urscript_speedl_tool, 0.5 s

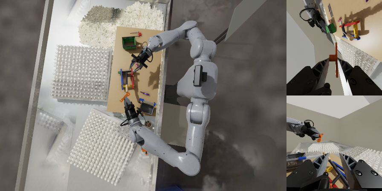R -82 920 241, -65 -2 -76, -76 0 65, 29. L -124 868 39, -37 26 89, -33 87 -38, 22. Camera 1167, 0 100 7, 100 0 0

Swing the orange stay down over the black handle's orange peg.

speedl(in_tool([0.002, -0.002, 0.000, 0.01, 0.00, 0.00]), a=5) # right
rq_move(165) # right
speedl(in_tool([-0.026, 0.011, -0.055, 0.00, 0.00, 0.00]), a=5) # left
rq_move(255) # left
